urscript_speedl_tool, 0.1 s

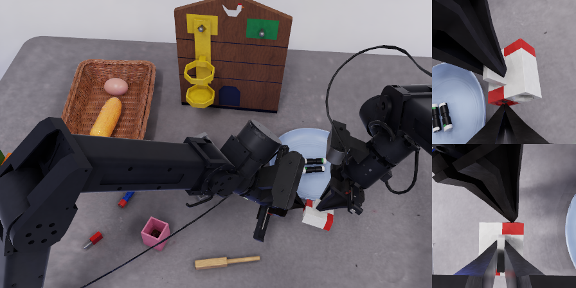R 192 637 392, -53 83 -16, 25 34 91, 6. L 154 658 405, 74 67 7, -30 42 -85, 0. Camera 743, 0 77 64, 100 0 0

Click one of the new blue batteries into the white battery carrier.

speedl(in_tool([0.000, 0.000, 0.000, 0.00, -0.02, 0.03]), a=5) # right
rq_move(255) # right
speedl(in_tool([-0.040, 0.007, -0.040, 0.01, -0.03, -0.02]), a=5) # left
rq_move(150) # left
